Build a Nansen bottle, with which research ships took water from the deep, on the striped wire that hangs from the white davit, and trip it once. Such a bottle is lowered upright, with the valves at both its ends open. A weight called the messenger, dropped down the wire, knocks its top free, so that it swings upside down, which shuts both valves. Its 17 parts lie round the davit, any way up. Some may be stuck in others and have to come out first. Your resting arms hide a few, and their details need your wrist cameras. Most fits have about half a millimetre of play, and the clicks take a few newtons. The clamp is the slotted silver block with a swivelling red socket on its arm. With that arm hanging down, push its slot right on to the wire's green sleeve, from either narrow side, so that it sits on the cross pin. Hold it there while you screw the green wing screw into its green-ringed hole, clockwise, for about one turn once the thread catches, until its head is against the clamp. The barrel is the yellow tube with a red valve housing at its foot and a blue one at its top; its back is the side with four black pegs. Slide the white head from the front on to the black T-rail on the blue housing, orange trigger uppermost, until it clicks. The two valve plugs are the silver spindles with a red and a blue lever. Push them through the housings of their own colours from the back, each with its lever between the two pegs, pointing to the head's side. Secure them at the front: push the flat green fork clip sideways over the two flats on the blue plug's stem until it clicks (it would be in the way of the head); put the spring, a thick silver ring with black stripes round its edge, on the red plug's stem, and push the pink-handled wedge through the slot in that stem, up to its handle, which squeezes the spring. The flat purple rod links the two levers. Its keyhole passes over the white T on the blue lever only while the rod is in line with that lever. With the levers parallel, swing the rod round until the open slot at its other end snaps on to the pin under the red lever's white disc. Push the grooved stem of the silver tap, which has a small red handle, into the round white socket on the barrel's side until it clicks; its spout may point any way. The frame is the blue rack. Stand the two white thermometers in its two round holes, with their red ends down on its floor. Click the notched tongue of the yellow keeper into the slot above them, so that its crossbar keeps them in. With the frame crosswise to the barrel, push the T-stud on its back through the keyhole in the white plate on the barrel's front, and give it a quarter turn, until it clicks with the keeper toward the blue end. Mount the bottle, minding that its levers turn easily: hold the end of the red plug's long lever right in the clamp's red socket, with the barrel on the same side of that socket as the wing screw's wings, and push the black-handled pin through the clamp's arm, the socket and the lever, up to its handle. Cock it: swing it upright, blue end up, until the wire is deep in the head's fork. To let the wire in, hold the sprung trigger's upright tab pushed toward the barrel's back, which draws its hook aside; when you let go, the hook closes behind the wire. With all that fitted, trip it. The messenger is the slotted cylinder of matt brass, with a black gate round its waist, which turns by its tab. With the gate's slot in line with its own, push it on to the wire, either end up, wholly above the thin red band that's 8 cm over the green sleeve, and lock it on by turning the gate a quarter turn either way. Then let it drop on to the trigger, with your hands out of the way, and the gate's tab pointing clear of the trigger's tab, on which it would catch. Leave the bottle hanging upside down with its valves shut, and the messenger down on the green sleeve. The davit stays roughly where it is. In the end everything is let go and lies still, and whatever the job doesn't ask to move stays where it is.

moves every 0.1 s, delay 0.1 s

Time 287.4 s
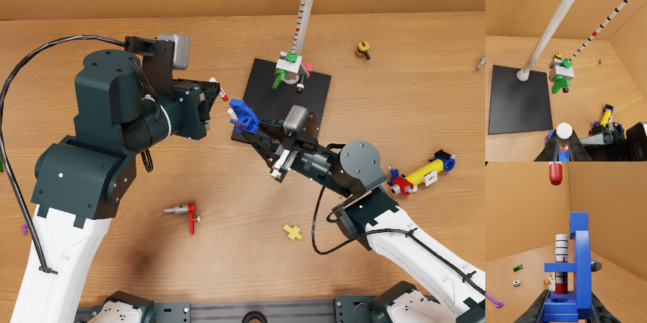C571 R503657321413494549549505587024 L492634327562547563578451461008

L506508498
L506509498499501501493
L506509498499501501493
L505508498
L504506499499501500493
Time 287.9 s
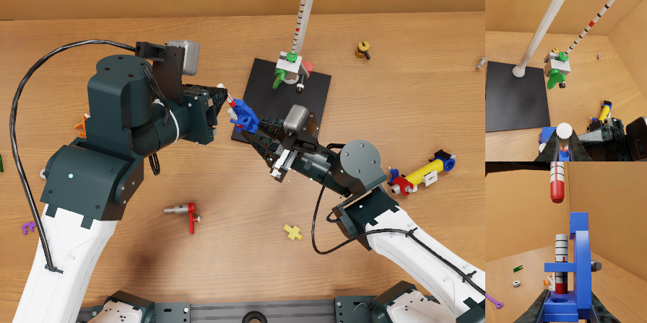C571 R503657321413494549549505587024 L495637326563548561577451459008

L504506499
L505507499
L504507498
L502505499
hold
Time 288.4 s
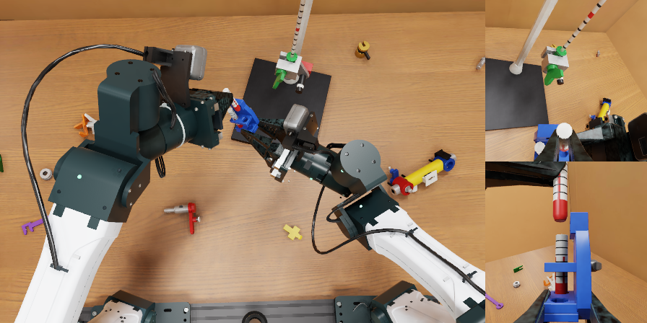C571 R503656321413494549549505587024 L496639325564549560576450459008

hold
hold
L502503499
L503505498
L503507497
L503508497
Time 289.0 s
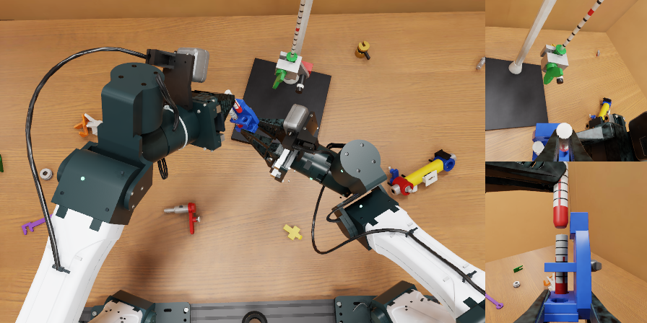C571 R503656321413494549549505587024 L497640325564548560576450459008

L503508498
L503507498
L502505499
L500502500
L500501500
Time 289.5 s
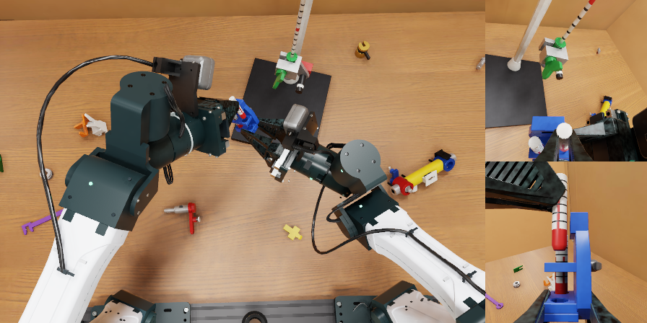C571 R503656321413494549549505587024 L499643324564549560576450459008

hold
L500502500
L499504501499500501493
L499504500
L499503501
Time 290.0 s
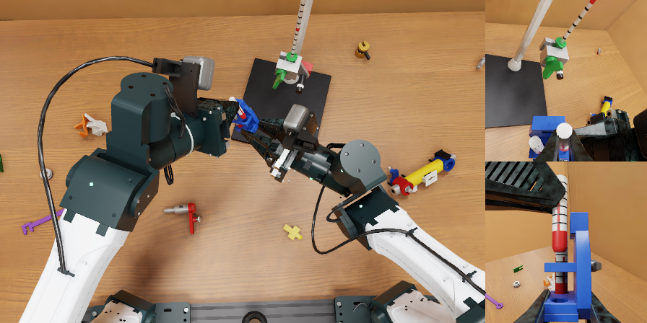C571 R503656321413494549549505587024 L499643324563549560577450459008

L500503501
L500503501
L499503500
L499503500
L499503501
L500503501
L500503501
L500503501
L499503501
L499503501
L500503501
L500503500
L500503500
L500503501
L500503500
L500503500
L500503500
L500503500
L500503500
L500503500
L500502501
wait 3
L500502501
L500502501
hold
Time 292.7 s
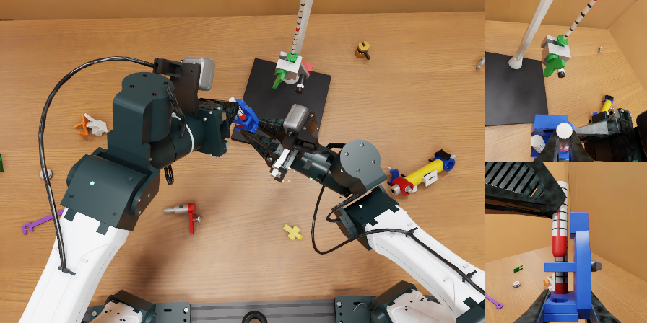C571 R503656321413494549549505587024 L499644324563550560577450460008

hold
hold
hold
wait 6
L501500500
hold
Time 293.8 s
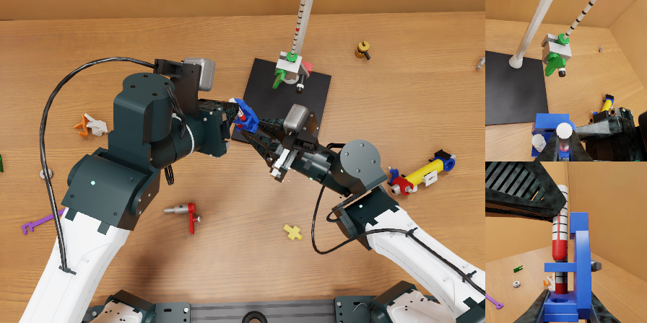C571 R503656321413494549549505587024 L499644324563550560577450460008

hold
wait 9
L501500499
hold
hold
hold
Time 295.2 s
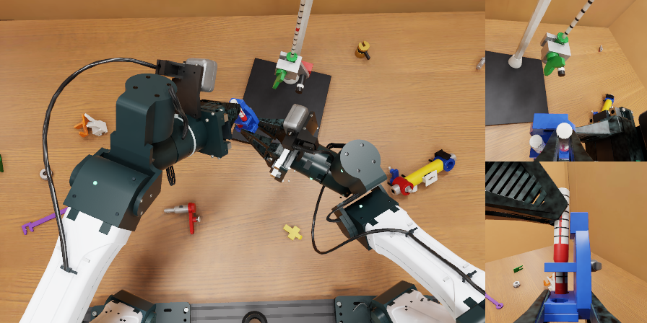C571 R503656321413494549549505587024 L499645324563550559577451460008

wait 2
L501501499
L502504498
L502505497
L503507497
L503508498
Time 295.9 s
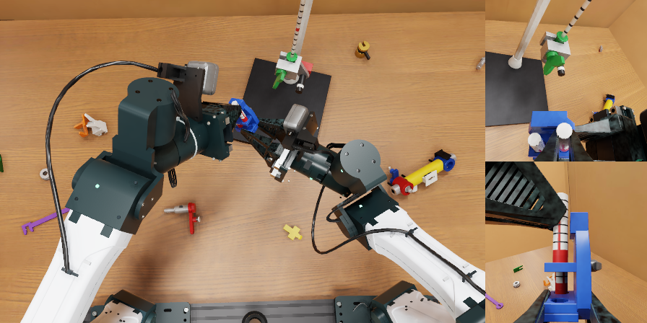C571 R503656321413494549549505587024 L500647323563550559577451459008

L502505498
L501502499
hold
hold
hold
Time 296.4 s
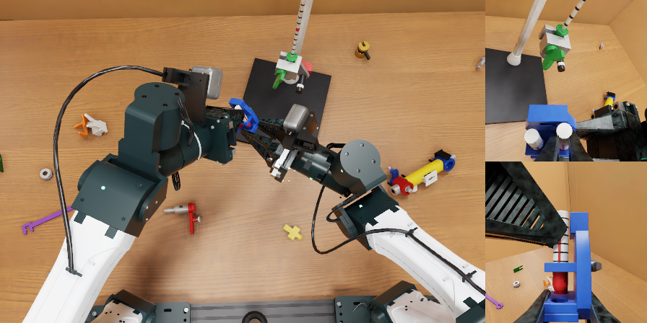C571 R503656321413494549549505587024 L501648323563550559577451459008

L500501499
L501503499
L502505498
L503506498
L502505498
L501502499
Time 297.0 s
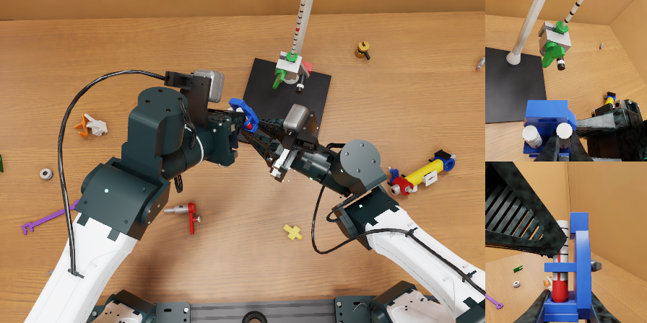C571 R503656321413494549549505587024 L501649322563549560577451459008

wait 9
L500503500
L501504500
L501504500
L501504500
L501504499
L500504500
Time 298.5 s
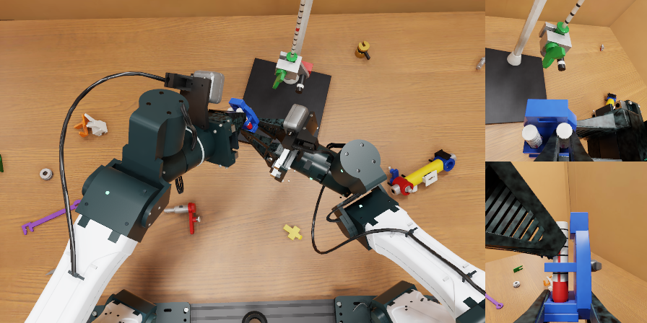C571 R503656321413494549549505587024 L501649322563549561577451460008

L500504500
L501503500
L501503500
L501503499
L501503500
L501503500
L501503500
L500503500
L501503500
L501503500
L501503500
L501503500
L500503500
L500503500
L501503499
L501503500
L500503500
L500503500
L501503500
L501503499
L500503500
L500502500500500500493
L499500501
L499500501500500500515
L499500501500500500515
L499500501500500500511
hold
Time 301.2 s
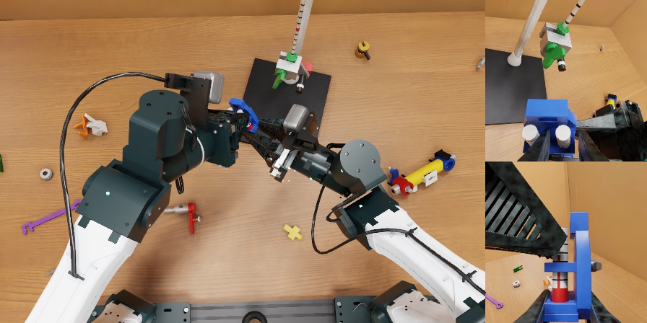C571 R503657321413494549549505587024 L501649322563549561577451460021

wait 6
L500501496
L500502493
L499505490498500500500
L497507489498500501500
L497505486
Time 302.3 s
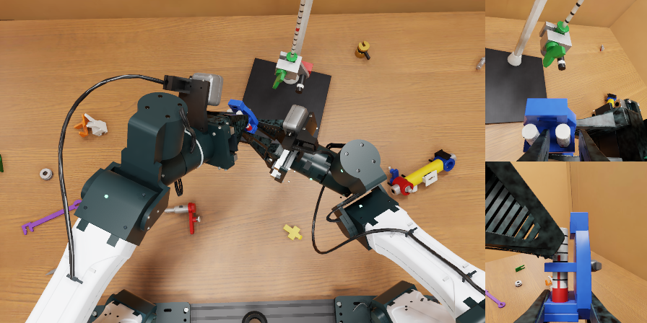C571 R502657320412494548547505588024 L501649321563548561577451460021

L497502483
L497500482499501502500
L497495484
L497485487505502502500
L497480489508503504500
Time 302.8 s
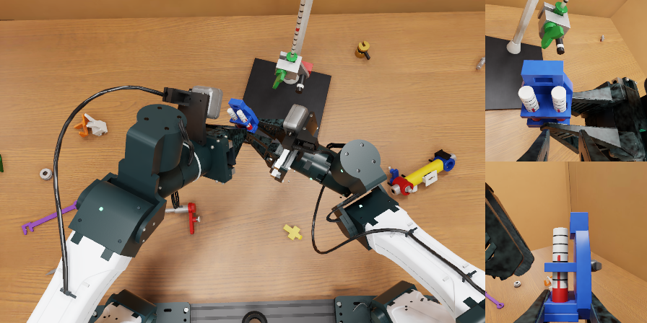C571 R503656321413494549548505587024 L500651315563552558577451459021

L501490494507507508500
L504495497507510511500
L505501500508513515500
L505504500509516516500
R508506495498499499490 L504501500511518516500
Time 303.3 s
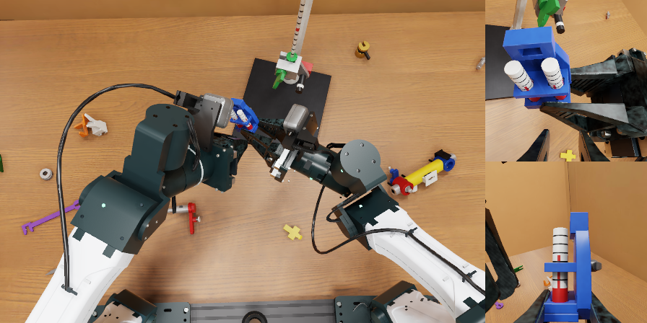C571 R503656321413494549549505587024 L501657313560562550579464450021

R516511491497499499490 L504499499512519516500
R524509493497501499490 L505499499512521516500
R527509497497503499490 L505500499511521515500
R529499506498505499490 L505498499510521513500
R530493511499506500490 L505497498510520511500
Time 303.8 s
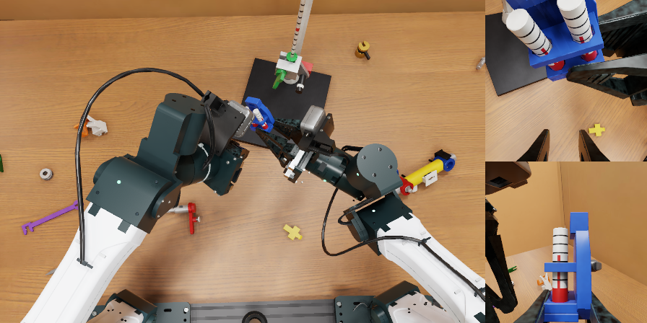C571 R512655322416493554554505584024 L501663312556574538570482431021

R527488512501506501490 L505494499510518509500
R526489518500508501490 L505494499509517508500
R527492524499510500490 L505494499508516507500
R530495529498512500490 L505494498507516507500
R523498523498509500490 L505492499507513504500
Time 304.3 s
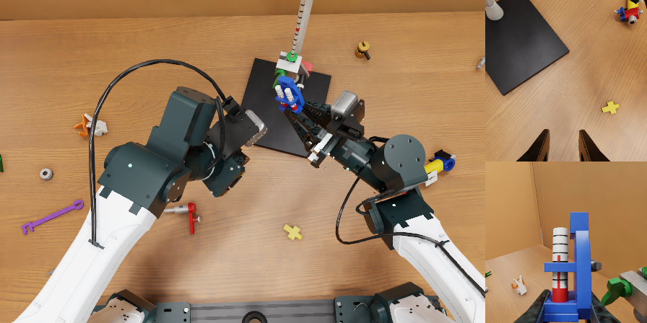C571 R523651330424492565565504576024 L501667311553580530557493418021

R525499524497510499490 L507494500507514504500
R529497526497511499490 L507497499506515505500
R533493528499513499490 L508499498506516506500
R534493527500513500490 L510504499507519507524
R534494525499513500490 L512508500507522509524
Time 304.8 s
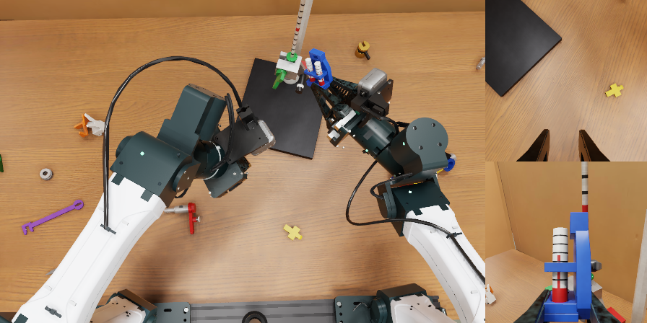C571 R535648339435492576576504565024 L503671310550584522542499409034

R528497520498510500490 L514518498506523510511
R521498515498507499490 L516525497505523510500
R513501510498504499490 L512519498505518507500
R508503507499503499490 L512521498505518507500
R504503504 L513524497505520508500
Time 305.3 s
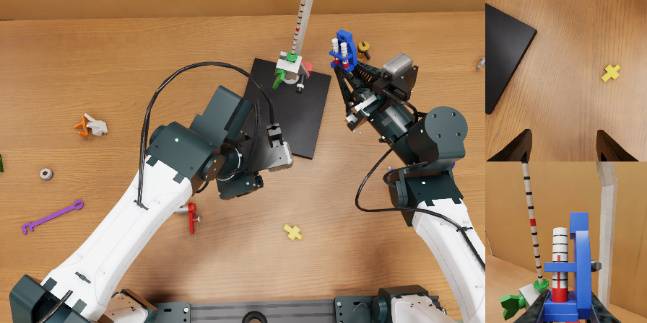C571 R542646343442493581581505558024 L509681308545589510517503402045

R503504504 L516529494504524509500
R503504503 L516531492504525509500
R502504503 L515531491505525509500
R502504503 L514530490505526508500
R502504503 L513531490504526508500
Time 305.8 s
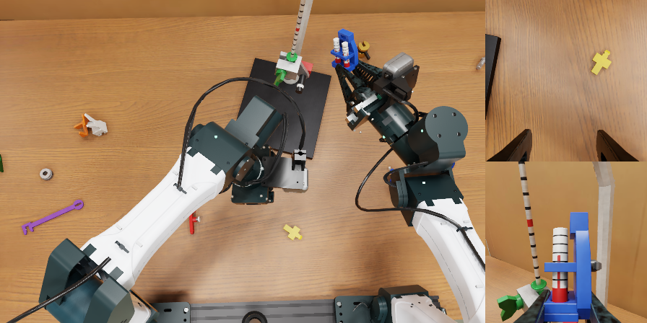C571 R542646344443493582582505558024 L516694303537593497486503401045

R501504502499500500490 L512532489504526508500
R501504502 L511532488504526507500
R501504502 L510531488503525506500
R501504502 L506521493503518504500
R501503502 L505519494503514503500
